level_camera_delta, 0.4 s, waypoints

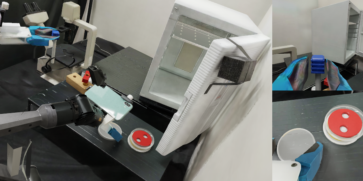R 78 611 591, 42 73 55, 79 1 -61, 91. L -208 387 809, 87 -10 47, 48 1 -88, 24. Camera 775, 17 56 81, 96 -29 0

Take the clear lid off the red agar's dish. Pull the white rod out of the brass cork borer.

R500500500500500500496 L495498501500499499495
